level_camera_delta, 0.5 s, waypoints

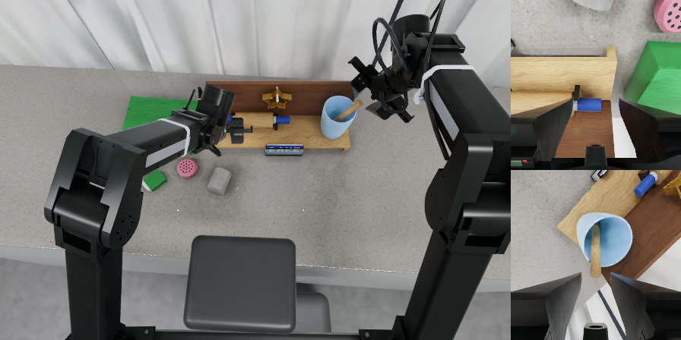R 233 623 416, -14 94 30, -68 -31 66, 33. L -102 724 398, 1 87 49, -100 0 2, 56. Camera 814, -1 93 37, 100 2 0

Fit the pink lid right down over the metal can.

R500499500500500500499 L453511423496448499515
